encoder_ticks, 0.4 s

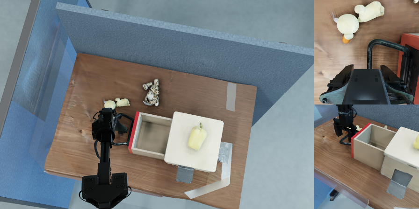R joints 20 27 12 -1 49 19, 332 115 34, 1 1 -100, 2 -100 -1, 47. Camera 100 -92 1372, 25 7 -97, 26 -97 0
2277,2354,2181,2034,2604,2266,47

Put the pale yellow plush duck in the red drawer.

2290,2375,2069,1979,2685,2545,51
